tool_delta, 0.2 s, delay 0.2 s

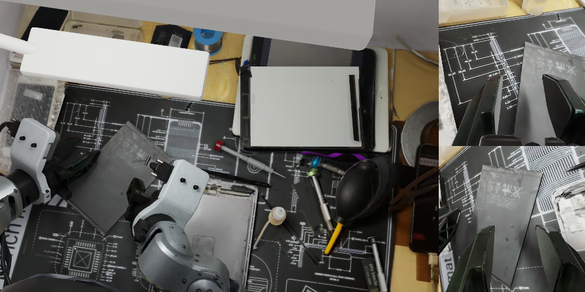R -102 761 151, -24 73 63, 76 55 -35, 35. L -198 774 215, 56 55 62, 81 -21 -54, 35. Camera 819, 0 96 27, 100 0 0

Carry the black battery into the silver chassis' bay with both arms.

R489487502502499500499 L498504495498499499499
